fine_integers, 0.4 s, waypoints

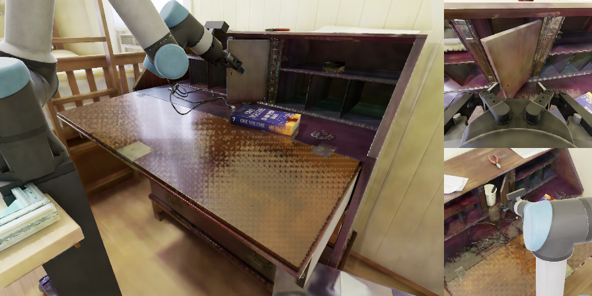R 626 -94 132, 81 -10 -58, -12 -99 -1, 85. Camera -31 -644 271, 65 60 -47, 68 -74 0
62625,-9362,13243,27419,-1748,14127,8482

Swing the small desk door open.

57909,-18524,13552,27227,-1904,14123,8480
